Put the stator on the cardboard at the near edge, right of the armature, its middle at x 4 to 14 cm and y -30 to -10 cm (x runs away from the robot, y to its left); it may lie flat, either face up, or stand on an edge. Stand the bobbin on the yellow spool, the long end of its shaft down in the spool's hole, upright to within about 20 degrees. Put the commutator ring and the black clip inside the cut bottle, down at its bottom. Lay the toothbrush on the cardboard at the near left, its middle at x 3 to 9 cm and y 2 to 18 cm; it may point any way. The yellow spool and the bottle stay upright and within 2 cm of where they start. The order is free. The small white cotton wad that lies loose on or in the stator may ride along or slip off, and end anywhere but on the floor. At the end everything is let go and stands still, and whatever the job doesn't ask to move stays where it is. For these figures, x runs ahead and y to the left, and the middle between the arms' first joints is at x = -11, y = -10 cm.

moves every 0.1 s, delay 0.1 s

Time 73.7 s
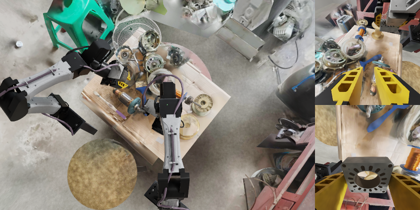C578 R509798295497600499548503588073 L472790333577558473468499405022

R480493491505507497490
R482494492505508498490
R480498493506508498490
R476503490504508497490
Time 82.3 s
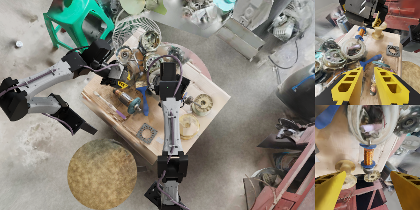C578 R522794322524596518546473585093 L472790333577558473468499405022

R508496503
R505497502
R502498501
hold
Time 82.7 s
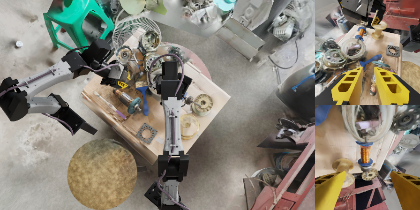C578 R525793323526595518546471584093 L472790333577558473468499405022

hold
hold
R500510502500500500462
R500519503500501500462
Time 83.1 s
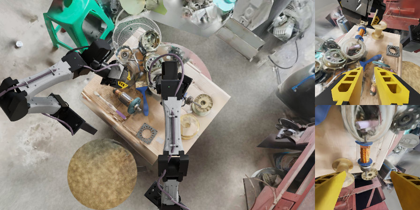C578 R525793323526595518546471584083 L472790333577558473468499405022

R500531504500501500481
R500539500
R500538498496500501500
R501533498497500501500
